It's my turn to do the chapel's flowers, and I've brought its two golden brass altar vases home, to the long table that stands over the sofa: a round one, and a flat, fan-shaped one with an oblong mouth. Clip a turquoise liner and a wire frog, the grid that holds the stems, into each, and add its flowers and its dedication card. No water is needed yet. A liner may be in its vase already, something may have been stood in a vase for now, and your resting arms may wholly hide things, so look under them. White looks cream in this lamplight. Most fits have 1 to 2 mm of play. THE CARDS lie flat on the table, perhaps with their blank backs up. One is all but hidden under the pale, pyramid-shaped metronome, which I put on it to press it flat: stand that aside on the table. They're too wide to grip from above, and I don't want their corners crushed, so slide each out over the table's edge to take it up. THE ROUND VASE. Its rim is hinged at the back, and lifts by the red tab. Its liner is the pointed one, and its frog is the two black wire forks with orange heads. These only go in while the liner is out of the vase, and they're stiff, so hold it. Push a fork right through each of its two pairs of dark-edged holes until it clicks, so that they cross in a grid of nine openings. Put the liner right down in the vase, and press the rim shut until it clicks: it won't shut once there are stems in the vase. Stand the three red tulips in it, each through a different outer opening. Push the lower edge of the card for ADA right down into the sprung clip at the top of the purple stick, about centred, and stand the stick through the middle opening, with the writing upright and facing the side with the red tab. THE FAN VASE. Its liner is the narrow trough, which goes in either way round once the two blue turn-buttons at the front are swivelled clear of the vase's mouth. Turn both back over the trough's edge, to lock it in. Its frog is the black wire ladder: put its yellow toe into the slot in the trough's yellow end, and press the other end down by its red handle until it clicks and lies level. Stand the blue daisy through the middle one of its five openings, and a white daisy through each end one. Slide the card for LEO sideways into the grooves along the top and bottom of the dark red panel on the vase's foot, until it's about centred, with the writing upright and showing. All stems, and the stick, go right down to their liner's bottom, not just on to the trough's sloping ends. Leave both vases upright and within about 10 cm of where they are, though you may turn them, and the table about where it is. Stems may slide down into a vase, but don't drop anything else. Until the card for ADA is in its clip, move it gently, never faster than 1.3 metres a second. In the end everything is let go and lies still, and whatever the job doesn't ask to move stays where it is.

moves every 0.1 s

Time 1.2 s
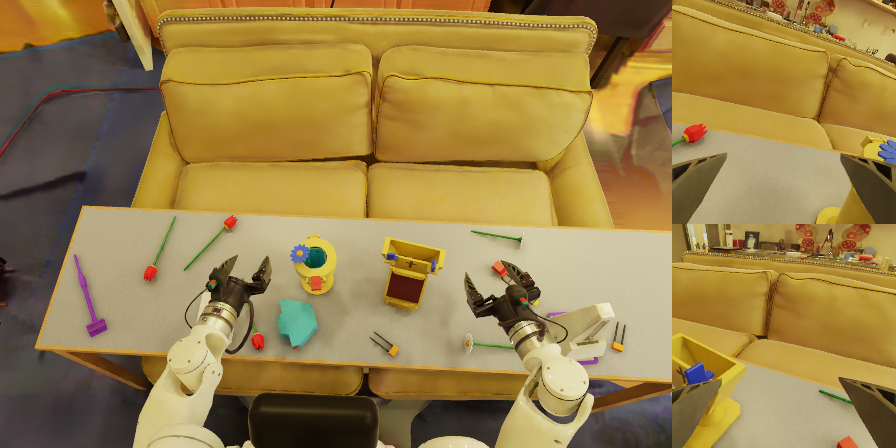C563 R584762356474531591595494529085e561763227 L450770368526532591593467485086e404750225

R495489496495500498500 L501490500495506502500
R489478491490500497500 L501481500491512505500
R502462507488500494500 L488458502487516510500
R521455524485500493500 L479451500481519514500
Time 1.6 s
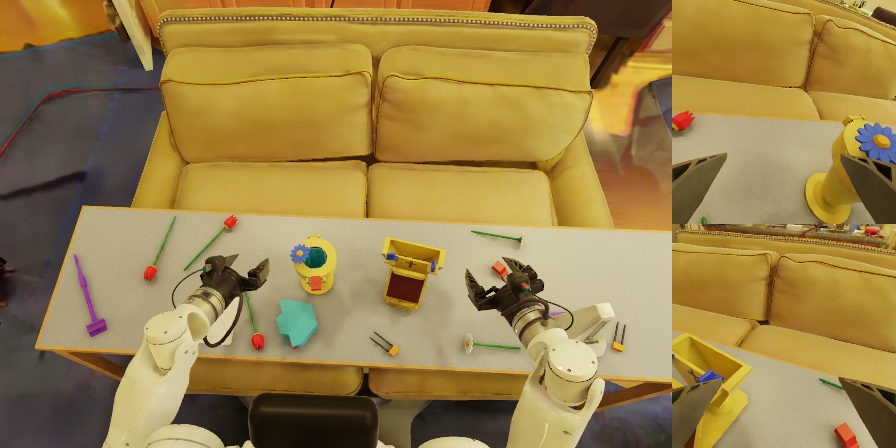C563 R583755355476544586596496529085e570760230 L450766365538549579592469475086e397748233

R534456534487498493500 L462441504481515518500e427419572
R523477522492500496500 L469462507490505512500e444423539
R526484522489503496500e576397493 L463470502485505516500e451379533
R533488520477505495500e575354509 L465472498482503519500
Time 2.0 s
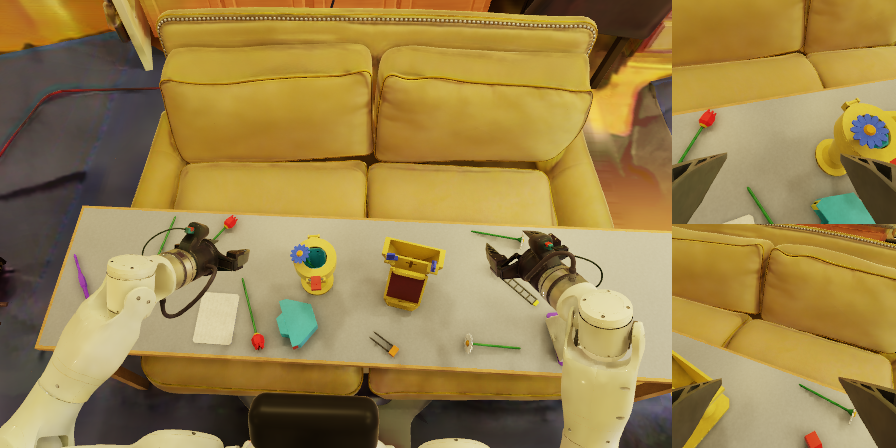C563 R593741365477558578595495531085e601733240 L440749366537573558592483464086e375715256

R531489516480505494500e553379516 L470478503488499514500e490424523
R537487518474507493500e531361537 L472486496489492515500e499447522
R526493512481505495500e512407530 L472488497489492514500e502443519
R518498506492503497500e501462514 L472488497487499512500e507418514
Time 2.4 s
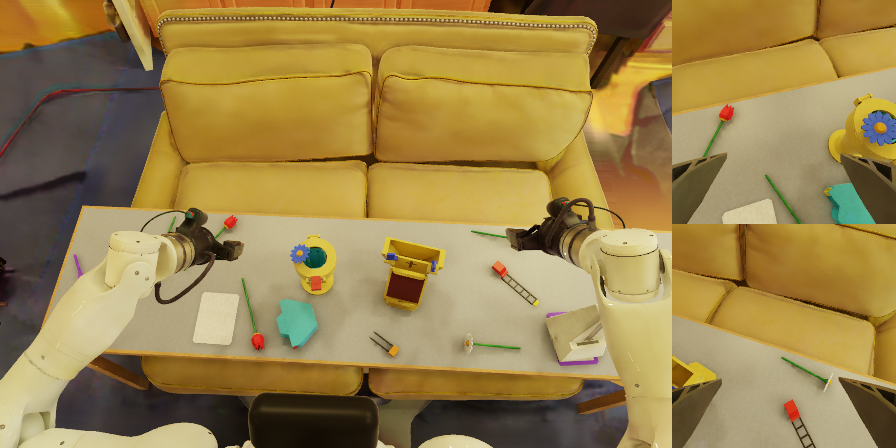C563 R603736370484576563596498528085e614696247 L438745367530579553593489465086e373701263

R501510481488504498500 L475489494485498515500e513405518
R492514462479506496500 L474488492483496518500e521392522
R497513454478507494500e481412497 L465487492485494519500e520395514
R509513454481508493500e479430494 L450486494488491520500e519400503
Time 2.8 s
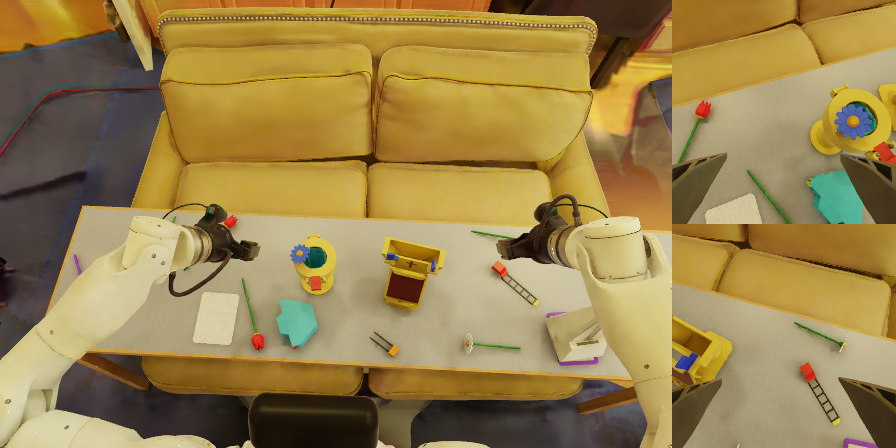C563 R599740359488588546597501523085e610673248 L448745365531585543590488459086e376691271

R509508476491504495500 L440485496491489518500e516411493
R501504494 L435485498494487516500e513426485
L438486499497487512500e509445481
L452489500499489508500e505466483
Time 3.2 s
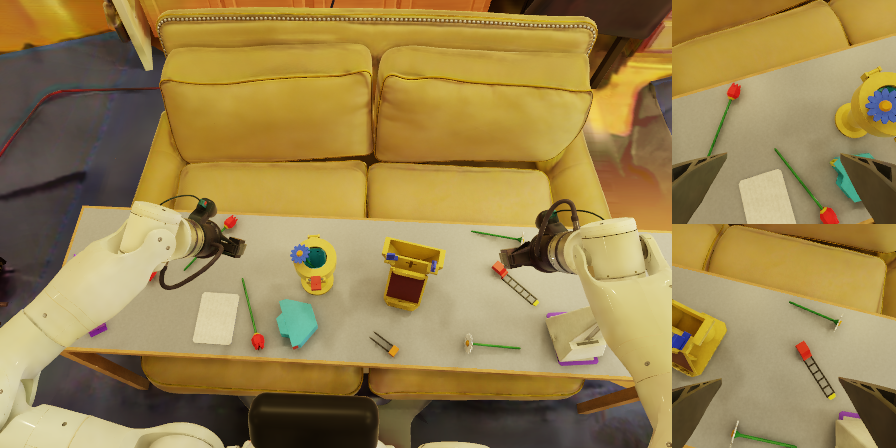C563 R600742356491591541598500521085e607666248 L436742365516590540594498466086e379674271

L476495500500494503500e502487491
L495499500
L499499500
hold
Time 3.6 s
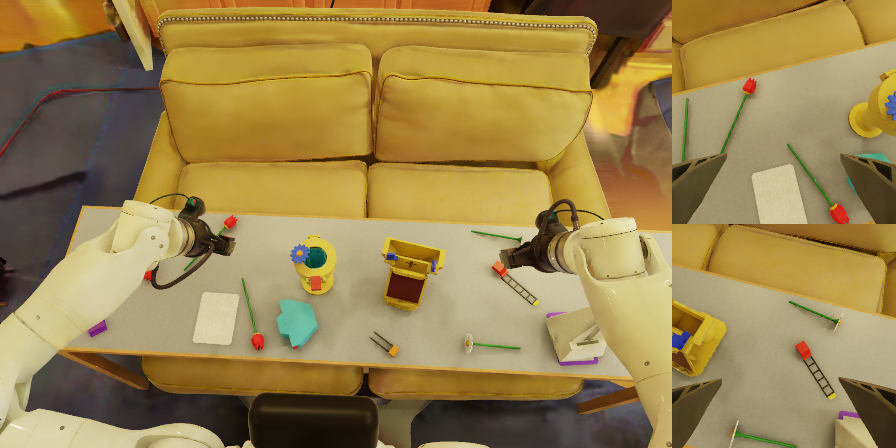C563 R600742356491591541598500521085e607666248 L432742365513590541595500469086e379671269

hold
hold
hold
R486505500500506500460
R473510499500511500460
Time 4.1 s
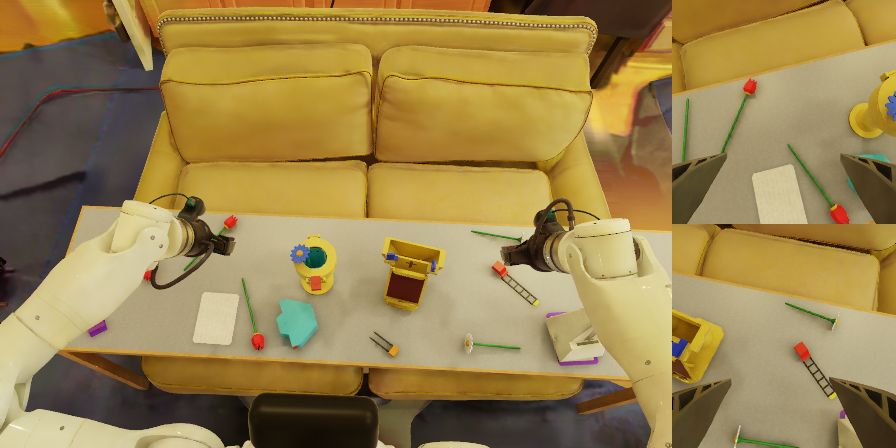C563 R597743356494590542599500514061e606665249 L432741365514590541595500469086e379671269

R451518496499512501460e481467511
R442521496499513500474e470454521
R441528493498512498487
R440531495498511499500
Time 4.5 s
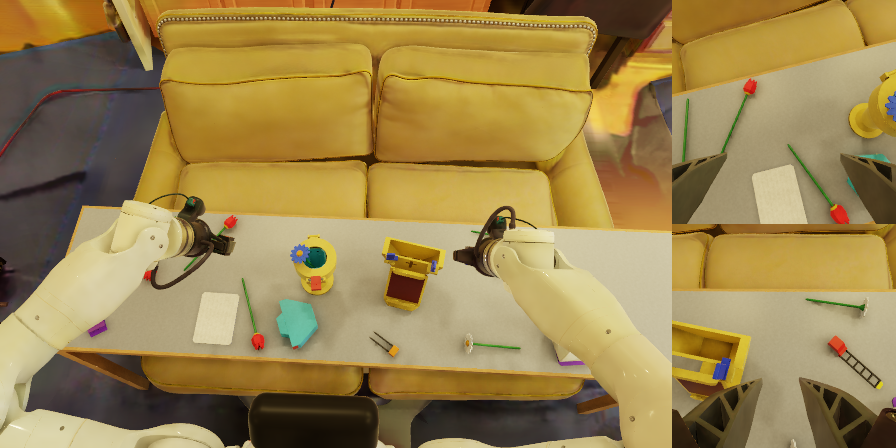C563 R574751357502590543600501493027e597652258 L432741365514590541595500469086e379671269

R446533499498511499500
R453535502499511499500
R468531504499508500500e486509539
R481527504499505500500e497517530
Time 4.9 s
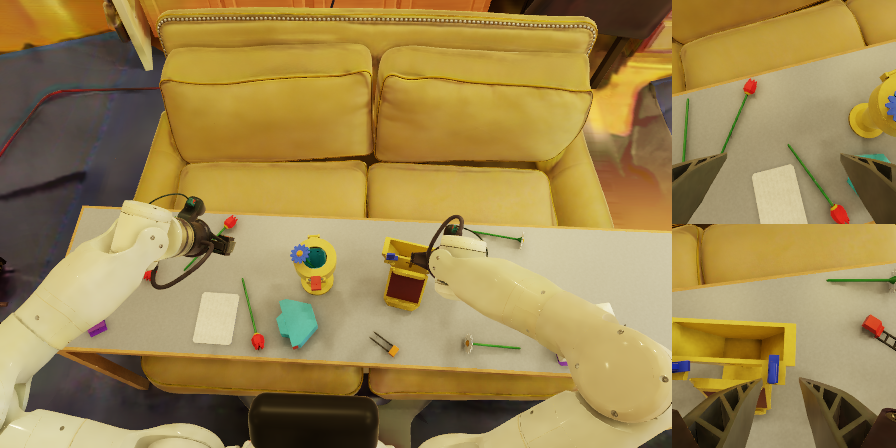C563 R559763359510591541598500479027e588650275 L432741365513590541595500469086e379671269

R492514505500504501500
R497504501
R500498502
R501499501
hold
R501499502
hold
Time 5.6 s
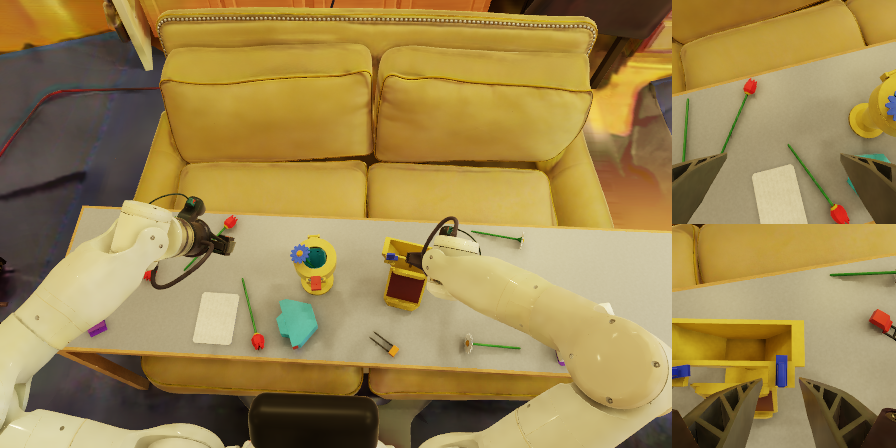C563 R557766360510591541597500476027e588653279 L432741365513590541595500469086e379671269

hold
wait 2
R501506503500501500500
R502512506500502500500
R501515506
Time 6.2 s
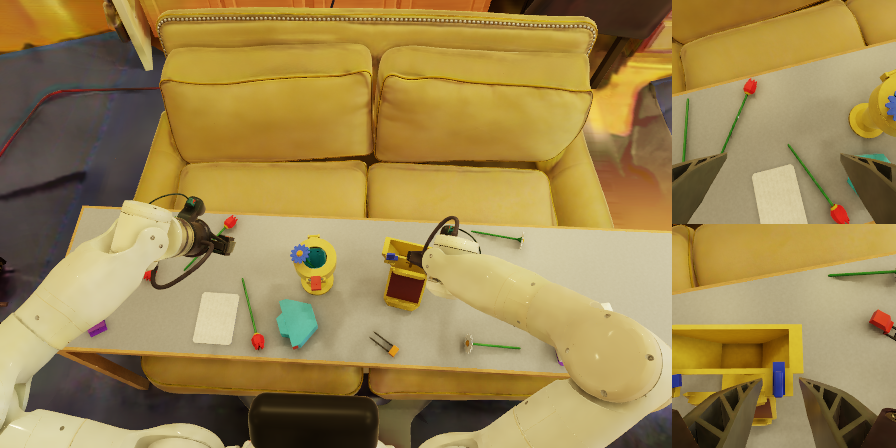C563 R558769362511591541597500474027e588654281 L432741365513590541595500469086e379671269

R500514506e508518510
R500512505e511520508
R499510503
R498505502499493500473
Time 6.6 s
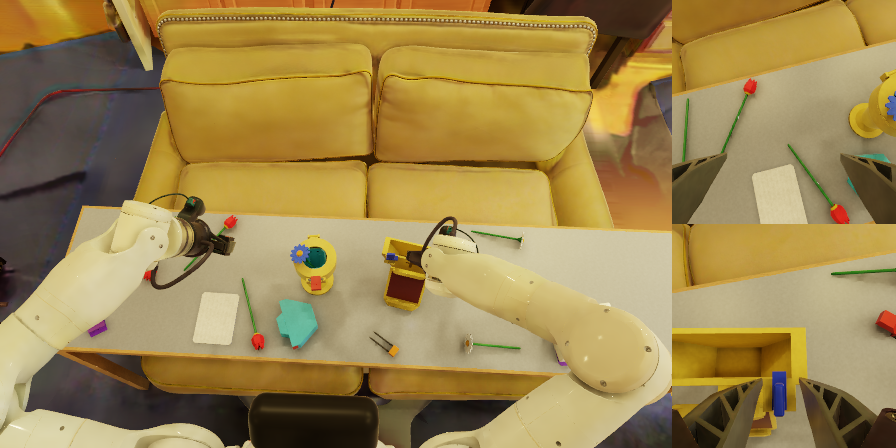C563 R558773364510591541597500477020e591659283 L432741365513590541595500469086e379671269

R499502500500486500473
R501501499500485500487e515509489
R499500499500485500494e514509490
R499500499500478500494
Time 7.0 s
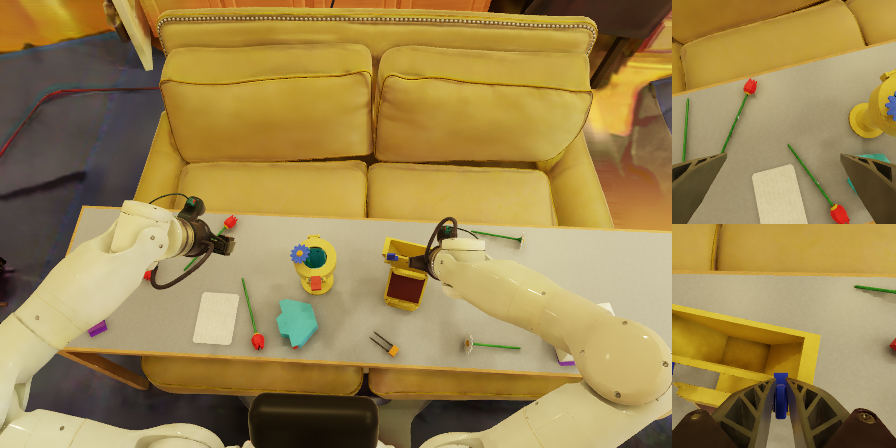C563 R558773364500591542600499501007e595662279 L432741365513590541595500469086e379671269

R499500499500471501494
R500501499499469501494
R499500499499469500494
R500500499500469500494
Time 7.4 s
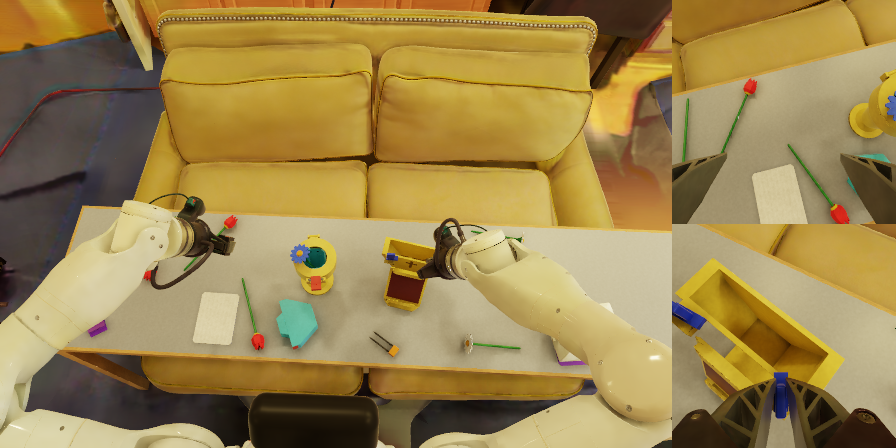C563 R557773364481591537588500547007e599665275 L432741365513590541595500469086e379671269

R500500500500469501494
R500501500500470501494
R500500501500470500494
R500500500500469500494e491503517
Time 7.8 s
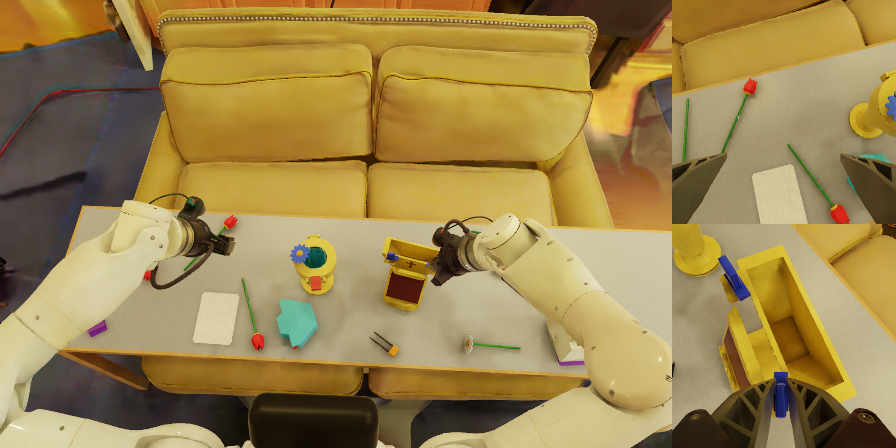C563 R557773363465590524557500582007e598666278 L432741365513590541595500469086e379671269

R501500501500469500494e490507520
R501500502500483500494
R501500503500496499494
R499500501500499500514
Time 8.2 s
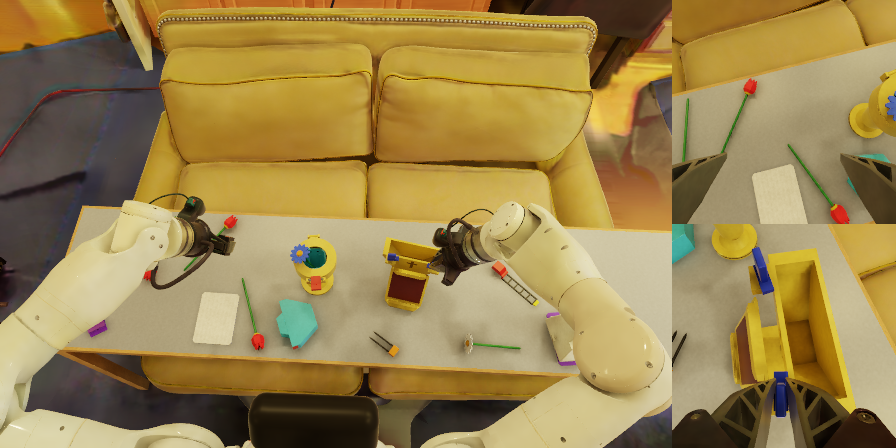C563 R557773363461591516539500592008e596667282 L432741365513590541595500469086e379671269

R498500500500500500508
hold
hold
hold
